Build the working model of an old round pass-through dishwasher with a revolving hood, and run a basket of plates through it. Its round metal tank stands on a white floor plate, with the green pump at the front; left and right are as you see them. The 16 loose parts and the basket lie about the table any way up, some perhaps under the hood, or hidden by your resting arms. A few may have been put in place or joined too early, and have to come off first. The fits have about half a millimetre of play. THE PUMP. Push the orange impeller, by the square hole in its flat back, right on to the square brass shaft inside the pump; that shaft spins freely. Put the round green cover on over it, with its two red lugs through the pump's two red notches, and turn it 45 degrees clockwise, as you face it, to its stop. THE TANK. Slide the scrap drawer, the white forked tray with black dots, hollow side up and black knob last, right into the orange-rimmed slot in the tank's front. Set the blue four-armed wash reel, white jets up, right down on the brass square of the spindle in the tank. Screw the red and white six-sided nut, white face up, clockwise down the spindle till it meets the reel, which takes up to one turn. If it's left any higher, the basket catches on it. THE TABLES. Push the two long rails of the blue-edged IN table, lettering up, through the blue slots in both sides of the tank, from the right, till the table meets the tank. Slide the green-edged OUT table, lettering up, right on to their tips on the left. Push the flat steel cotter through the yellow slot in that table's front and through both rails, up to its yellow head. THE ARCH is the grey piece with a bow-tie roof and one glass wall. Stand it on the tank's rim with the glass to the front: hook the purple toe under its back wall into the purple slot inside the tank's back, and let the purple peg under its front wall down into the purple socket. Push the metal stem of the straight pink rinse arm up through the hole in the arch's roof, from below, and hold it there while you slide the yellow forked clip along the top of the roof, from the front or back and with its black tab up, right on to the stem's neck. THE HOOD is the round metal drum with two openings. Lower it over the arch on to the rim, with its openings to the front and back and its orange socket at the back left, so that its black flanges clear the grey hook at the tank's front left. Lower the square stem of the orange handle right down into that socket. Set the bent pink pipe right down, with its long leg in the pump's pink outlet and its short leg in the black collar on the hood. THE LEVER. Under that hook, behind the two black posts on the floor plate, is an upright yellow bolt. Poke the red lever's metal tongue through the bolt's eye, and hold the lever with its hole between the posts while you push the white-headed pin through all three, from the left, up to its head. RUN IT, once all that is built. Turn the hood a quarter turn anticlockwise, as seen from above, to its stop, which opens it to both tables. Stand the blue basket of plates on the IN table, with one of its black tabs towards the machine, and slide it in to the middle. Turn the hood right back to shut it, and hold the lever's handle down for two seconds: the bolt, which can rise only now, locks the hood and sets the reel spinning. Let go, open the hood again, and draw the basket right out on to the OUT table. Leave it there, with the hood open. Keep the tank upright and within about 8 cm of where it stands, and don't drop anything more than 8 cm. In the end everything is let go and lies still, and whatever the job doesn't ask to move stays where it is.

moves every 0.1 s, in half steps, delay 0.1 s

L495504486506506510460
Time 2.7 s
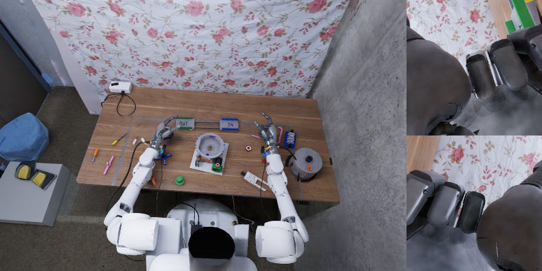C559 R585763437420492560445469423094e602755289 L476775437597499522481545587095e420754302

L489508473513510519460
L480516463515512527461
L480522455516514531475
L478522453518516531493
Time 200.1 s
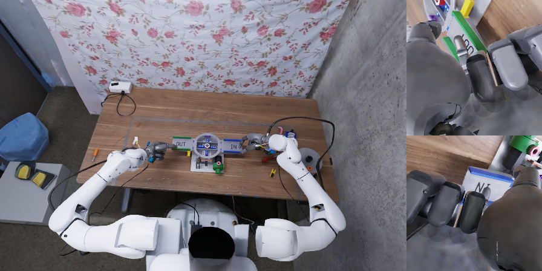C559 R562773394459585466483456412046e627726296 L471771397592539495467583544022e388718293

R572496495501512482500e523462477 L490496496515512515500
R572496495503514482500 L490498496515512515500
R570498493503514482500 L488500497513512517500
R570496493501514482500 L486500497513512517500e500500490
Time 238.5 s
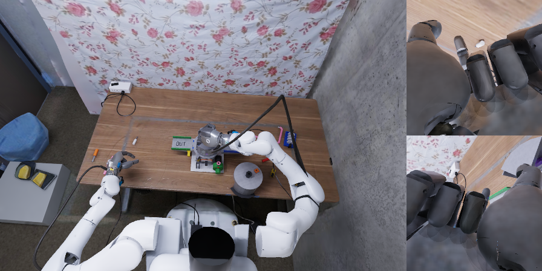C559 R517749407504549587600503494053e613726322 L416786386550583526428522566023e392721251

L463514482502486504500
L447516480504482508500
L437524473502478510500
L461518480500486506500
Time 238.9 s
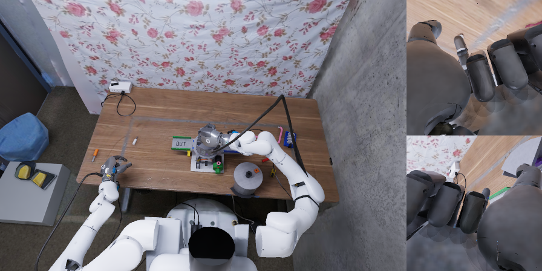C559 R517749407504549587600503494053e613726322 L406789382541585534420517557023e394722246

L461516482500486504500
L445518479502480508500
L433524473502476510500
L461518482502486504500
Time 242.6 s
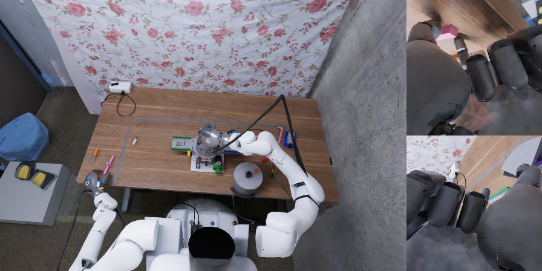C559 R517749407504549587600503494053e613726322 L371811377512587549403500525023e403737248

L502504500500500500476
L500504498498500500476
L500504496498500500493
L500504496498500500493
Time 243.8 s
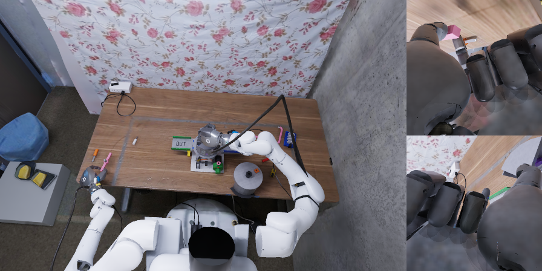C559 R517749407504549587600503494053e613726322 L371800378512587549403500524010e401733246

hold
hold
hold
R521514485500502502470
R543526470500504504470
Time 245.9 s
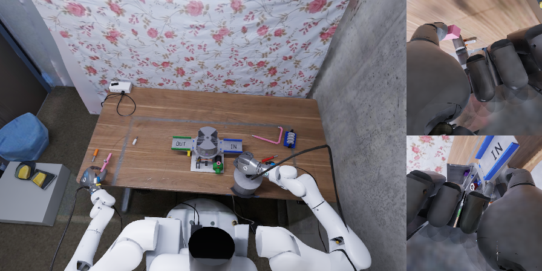C559 R563771380511557582597511480023e633718265 L371800377512587548403500525010e401733246

R577518482492504498500
R575518482492504500500
R575520480490504500500
R577520480490504498500
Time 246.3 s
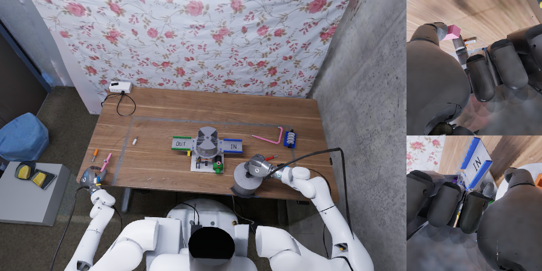C559 R577774376512561578597509478023e632718259 L371800377512587548403500525010e401733246

R575520480490504498500
R575518480490506500500
R575520480490506500500
R575520480490504500500
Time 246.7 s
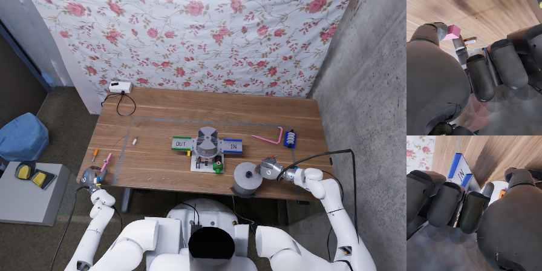C559 R591777372514566574597507476023e632716256 L371800377512587548403500525010e401733246

R571528477490506498500
R567538477492510498500
R561540475492510498500
R543552476494514496500
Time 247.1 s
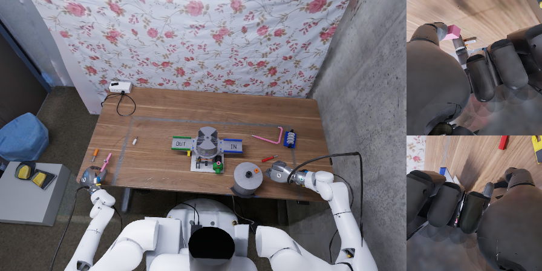C559 R605783368517570569596505471023e632715254 L371800377512587548403500525010e401733246

R523558479498518496500
R509558476498516498500
R505548480498512498500
R503528488498506498500
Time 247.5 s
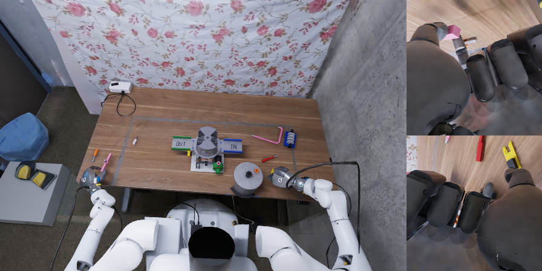C559 R610792365526570566592502462023e630718249 L371800377512587548403500525010e401733246

R499524488498504500500
R502524490500506500500
R499526488498508498500
R500522490498506498500
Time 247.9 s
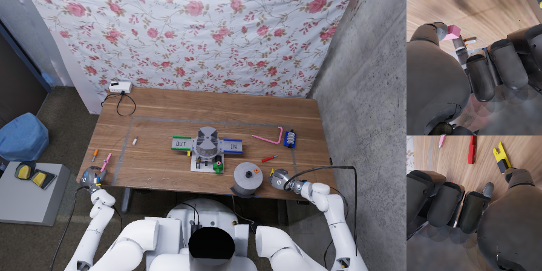C559 R611797364531570565590501457023e628720247 L371800377512587548403500525010e401733246

R498518490
R500518492500504500500
R502520490500506500500
R500520490e498498494
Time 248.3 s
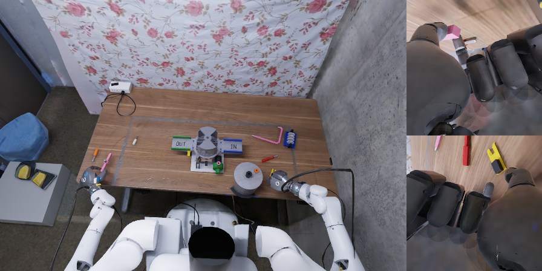C559 R611800363533570564589500454023e627722246 L371800377512587548403500525009e401733246

R500514492e502494498
R502508494
R500504494
R500504496
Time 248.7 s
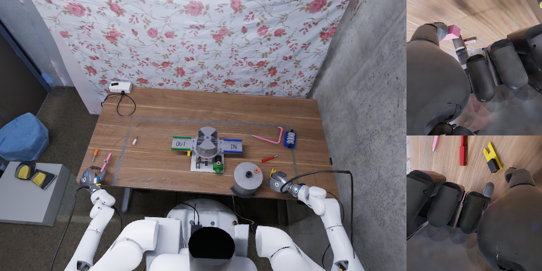C559 R610802362534570563588500453023e627722246 L371800377512587548403500525009e401733246

R500504496
R500504496
R500502496
R500502496
R500502498
hold
R497514522
R492528544498498498500
R492532552
R496532548
R504530534
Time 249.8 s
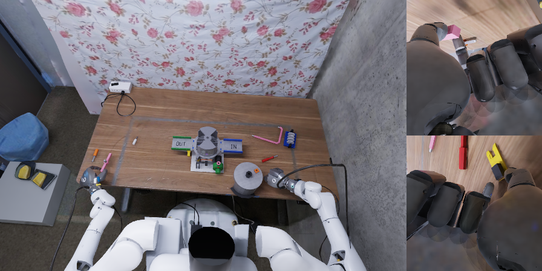C559 R609807370534570563589499454023e629723254 L371800377512587548403500525009e401733246

R507526524
R505516512
R502506504
R502500500500498500476
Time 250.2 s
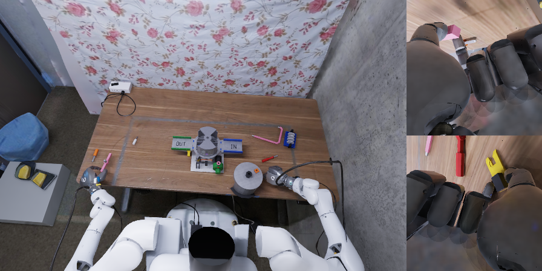C559 R610811374533570563589499454023e629725259 L371800377512587548403500525009e401733246

R502500500500498500476
R504504500498500500493
R504504498498500500493
R502504498500500500493
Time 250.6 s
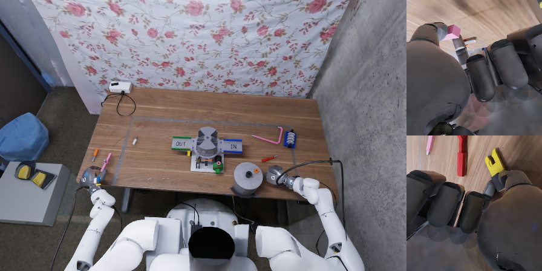C559 R610810375533570564589500455009e629725259 L371800377512587548403500525009e401733246

R502484496
R500464496
R500446500
R502438502
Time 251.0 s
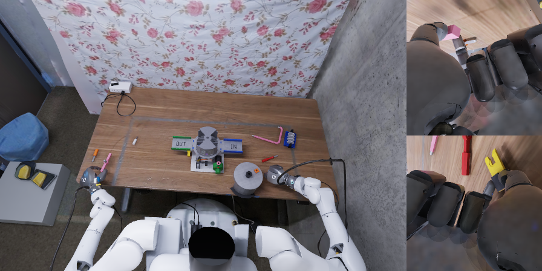C559 R610806374532570563589500454009e630724258 L371800377512587548403500525009e401733246

R504462500
R504486500
R502502496
hold
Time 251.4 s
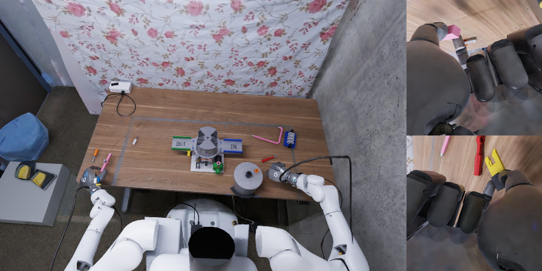C559 R610799375533570564589500455009e631721258 L371800377512587548403500525009e401733246

hold
R488476497496494502493 L526492509500510500493
R474452497494486506493 L555482515498520500493
R482456505498490504493 L545484512498516500493
R486456505498490504493 L543484512498516500493
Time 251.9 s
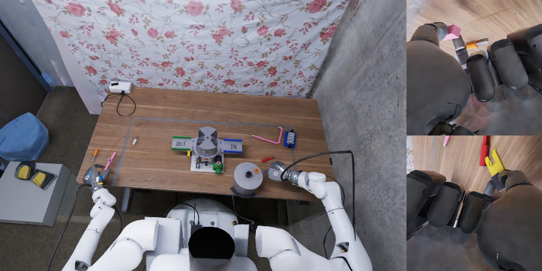C559 R607794374527572563591501459009e632718260 L377798379516587546405500532009e399731246

R474446499496486508493 L557482515498520500493
R472432507498484510493 L567476521498524500493
R486456507498490506493 L545484512498516500493
R478464507496492506493 L543484512498514502493
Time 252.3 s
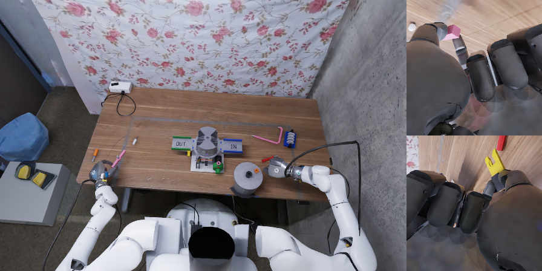C559 R602784374517575564595506469009e634714263 L388795382522588542411502545009e396727247

R460462504495490512493 L557482515498520502493
R452454508495488516493e502500536 L569478519498524500493
R472472507496494510493e499512524 L543486512498516500493
R463482514497498512493 L543486514500516500493
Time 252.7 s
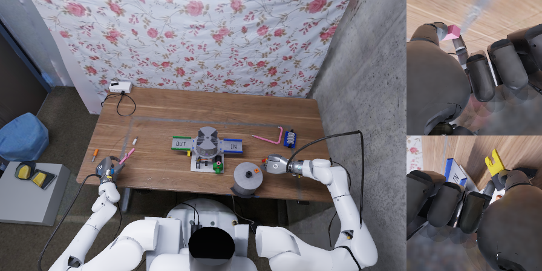C559 R594777375506578562596513475009e635712269 L399792385527589537417502556009e394723249

R445488513493498518493 L557484517498520500493
R437492513491496520493 L569480521498522500493
R460496510495498512493e491532524 L545484516500514500493
R460500510495500512493e487548521 L545484518504516500493
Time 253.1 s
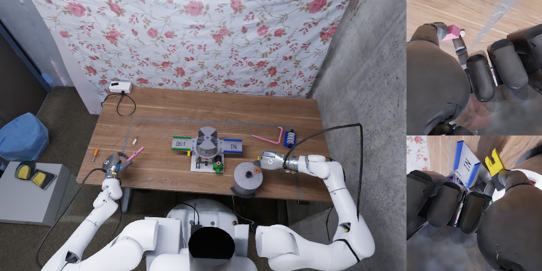C559 R584774377495581558594523476009e635713275 L410789388532589532425503566009e391721253

R439492515495500520493 L557486521504520498493
R433492519493500522493 L567484525502522498493
R459500512495500514493 L541490518502514500493
R457498512495498514493 L543488518504514498493
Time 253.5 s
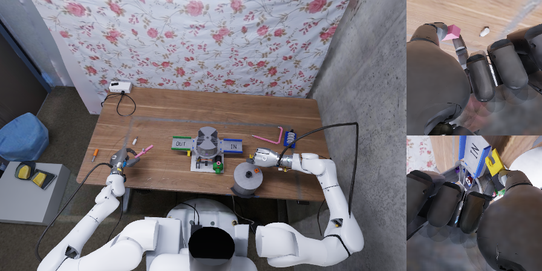C559 R573773379485582554591533474009e632721280 L421786391537588529434503575009e389720257

R443492515493498518493 L555490521504518498493
R433490517493498522493 L567486527504522498493
R457494512495498514493 L543490520502514498493
R459492512495496514493 L543490520504512498493
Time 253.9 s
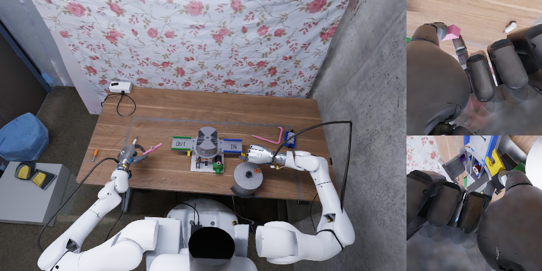C559 R562772382474582551586543474009e629726286 L432784395542587526444502583009e388720263

R449486518495496520493 L555490523504518498493
R437482521493496524493e484516541 L567486527504522496493
R459490514495496514493e493502528 L541488520504514498493
R471494513496496510493 L541492520502514500493
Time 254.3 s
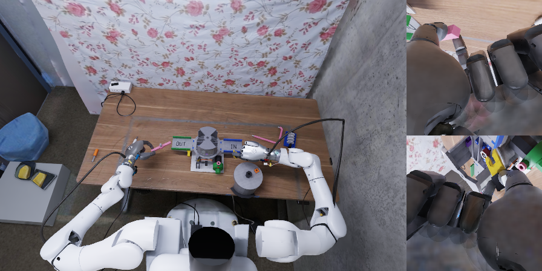C559 R552769385462580546580553474009e626729292 L443782399547585523455501589009e388720270

R469490514497498512493 L555494523502518500493
R461488514497496514493 L567486529504522498493e508522544
R474492509498498510493 L543490520502514498493e509522526
R490498504 L543492520502514500493
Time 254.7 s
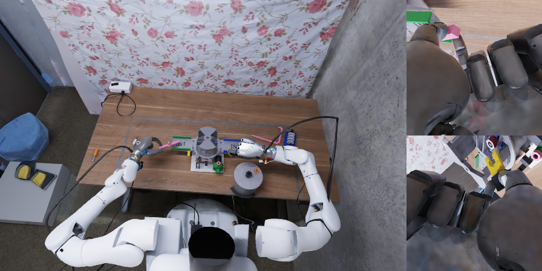C559 R546767387454577544576559475009e624731297 L453781402550585517466501594009e388722277

Re508486504 L557494523502520502493
Re508486504 L569492527500524500493
L545492522500514500493
L545492522502514500493
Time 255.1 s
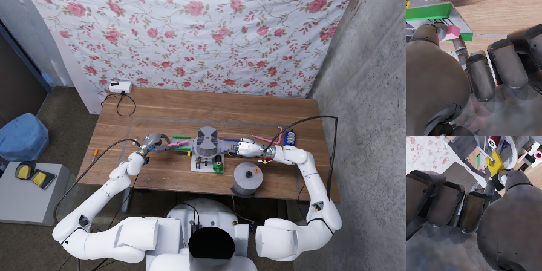C559 R546767388454577544576560474009e625730297 L464780406551585510479501598009e390726285

L559496521500520502493
L571494527500524502494
L545490522502516500494
L547492520502512500494
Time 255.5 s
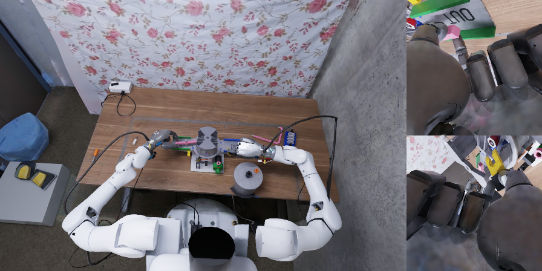C559 R545767388454577544576560474009e625730297 L474780409551586503492502600009e393730293

L559498517500514502494
L563494515500516500494
Re504490504 L557492511500508500494
Re504490504 L556494507
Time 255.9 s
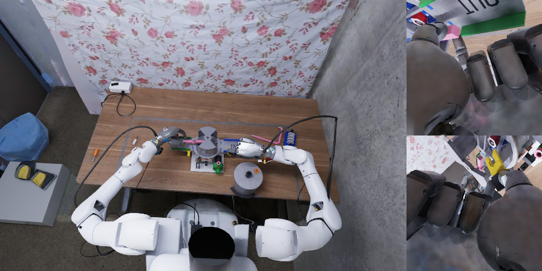C559 R545767388453577544576560474009e625730297 L486780412550587498502502600009e398735300

L542496500
L538496498
L536498502
L542494498
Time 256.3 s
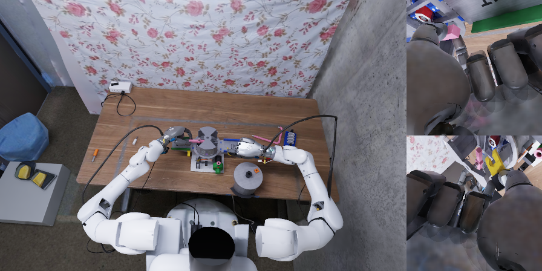C559 R545767388454577544576560474009e625729297 L494780412550587497502502600009e401738303

L526494499
L520496501
L520498501
L522496499
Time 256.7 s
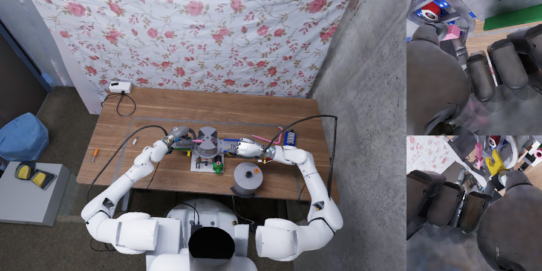C559 R545767388454577544576560474009e625729297 L499780412550587497502502600009e403740304

L520496501
L518496501
L518496501
L516496501
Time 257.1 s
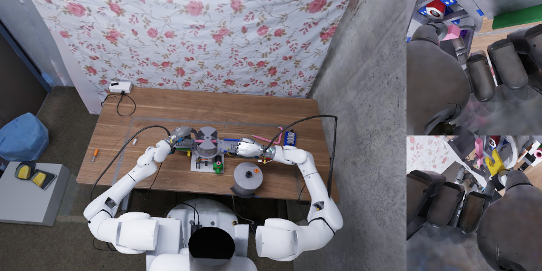C559 R545767388454577544576560474009e625729297 L502780411550587497502502600009e405741305

L510496502
L506496502
L502498502
hold
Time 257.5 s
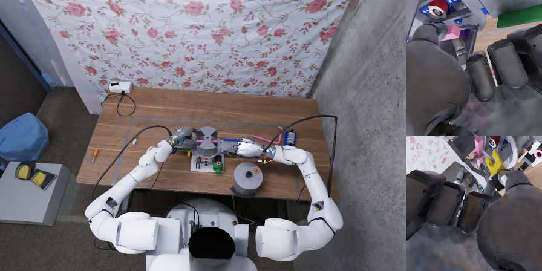C559 R545767388454577544576560474009e625729297 L503780411550587497502502600009e406741306

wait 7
L502498500502506500494
L502496498504512502494
L498498500504508502494
L496500502
L496502500
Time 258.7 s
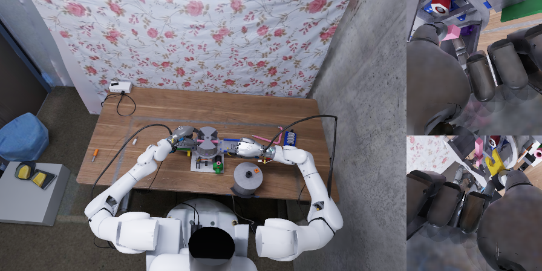C559 R545767388454577544576560474009e625729297 L504779411550587497508499600009e405740307

hold
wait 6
L500498500
L498494500
L498492500
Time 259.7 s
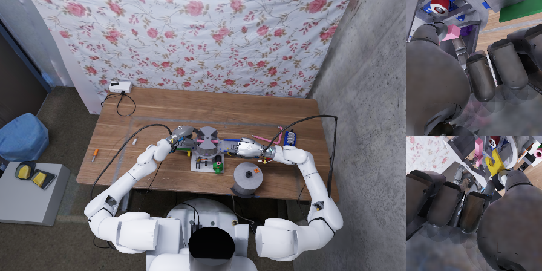C559 R545767388454577544576560474009e625729297 L504778411550587497508499600009e405740307

L500490500
L502492500
L502492500
L502492500
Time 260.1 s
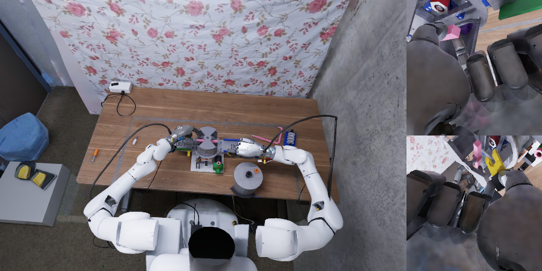C559 R545767388454577544576560474009e625729297 L504777411549587497508499600009e405740307

L502494500
L502494502
L500496502
L500496502
L500496502
L500496502
L500496502
L500496502
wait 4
L500500502500500498494
L502502502500502496494
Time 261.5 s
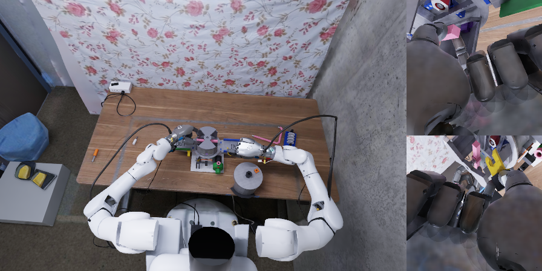C559 R545767388454577544576560474009e625729297 L504777411550587497508499600009e405740307

L500502502
L498500502
hold
hold
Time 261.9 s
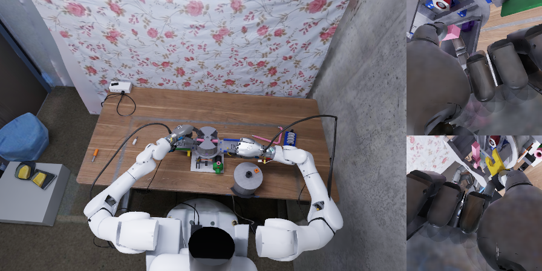C559 R545767388454577544576560474009e625729297 L504776411551586496509499600009e405740307

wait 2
L500492502
L500486502
L500482502
L500482502
L500486500
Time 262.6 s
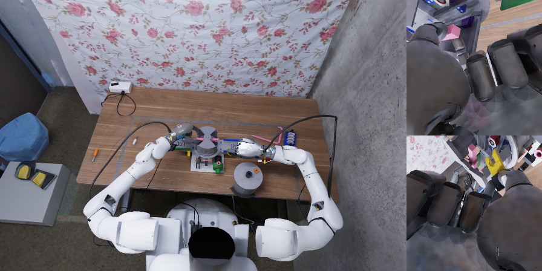C559 R545767388454577544576560474009e625729297 L504774412551586496509499600009e405739308

L502490500
L502496498
hold
hold
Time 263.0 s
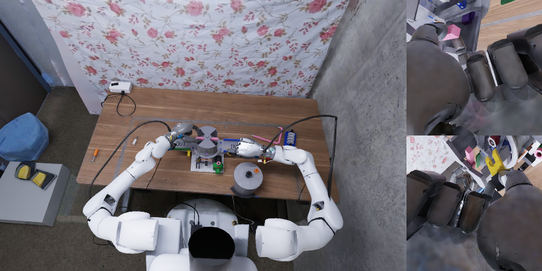C559 R545767388454577544576560474009e625729297 L504772412551586496509499600009e404739308

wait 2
R486476501504498490493
R472452503507496480493
R456430506513494471493
R450430506514492465493
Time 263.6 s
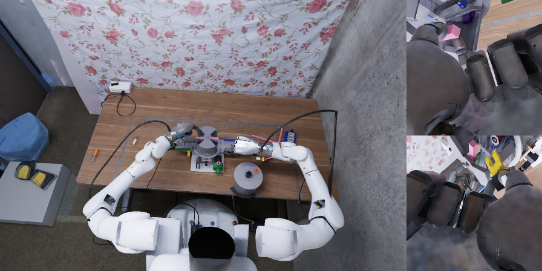C559 R542762388461580545582553476009e626727300 L504772412551586496509499600009e404739308

R442446505516490465493
R436466507516490465493e489468563
R432488503514490465493e481472567
R432496505514490465493
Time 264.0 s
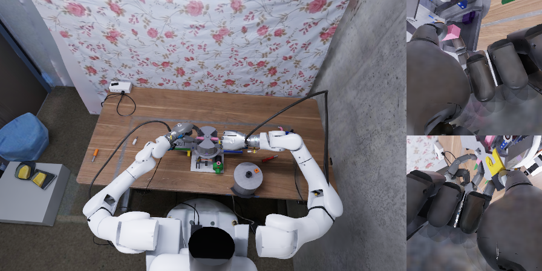C559 R531753390481583552594532485009e624722310 L504772412551586496509499600009e404739308

R434512503514490467493
R440522503516490467493
R454532504515494471493
R464532504513496479493
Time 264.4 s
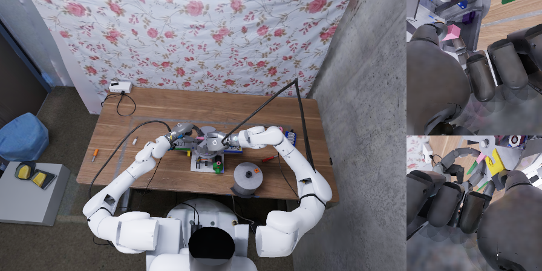C559 R520756392498579561599509491009e617720322 L504772412551586496509499600009e404739308

R474530505509498484493e481496523
R480520501506498490493e489490517
R490514508504498494493
R496514510
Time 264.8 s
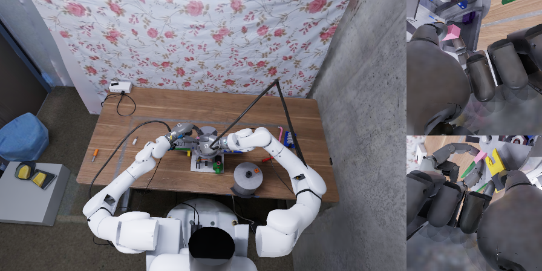C559 R515761394505575566600500493009e613720327 L504772412551586496509499600009e404739308

R499512512
R498510510
R498510510
R498510510
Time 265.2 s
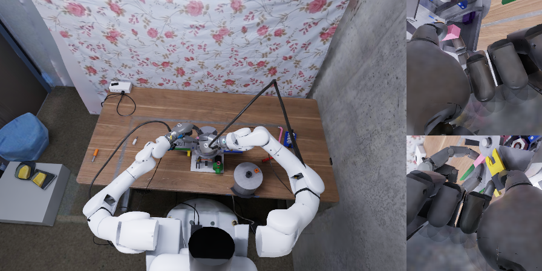C559 R515763396505575566600499493009e612720328 L504772412551586496509499600009e404739308

R498510510
R498506504e502492504
Re504490502
hold
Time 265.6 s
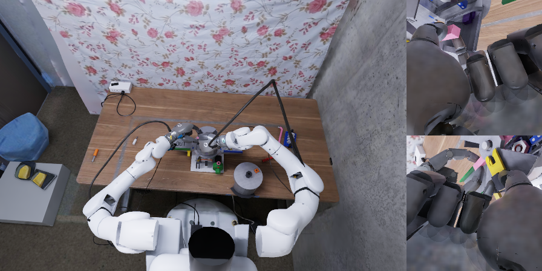C559 R515765398505575566600499493009e611720328 L504772412551586496509499600009e404739308

hold
hold
hold
R502504506
R503506512502498500493
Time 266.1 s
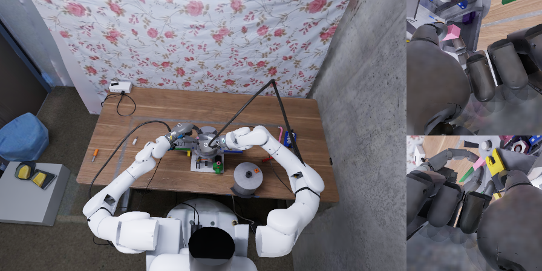C559 R515765398505575566600499493009e612719328 L504772412551586496509499600009e404739308

R505506514
R500504510
R501502514
R500502510
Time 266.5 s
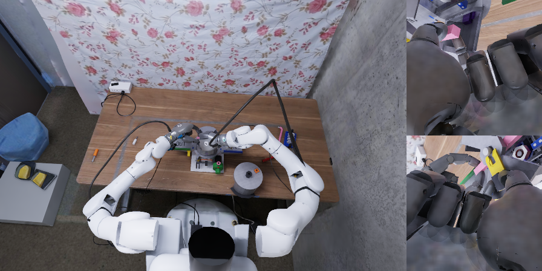C559 R515766400505574567600499494009e611719329 L504772412551586496509499600009e404739308

R500502504
Re502492502
Re502492502
hold
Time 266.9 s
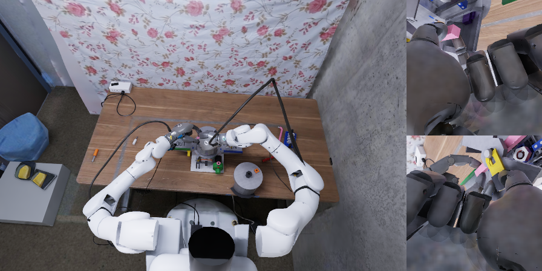C559 R515766401504575566600499495009e611719330 L504772412551586496509499600009e404739308

hold
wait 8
R500502508
R503502514502500500493
R503504516
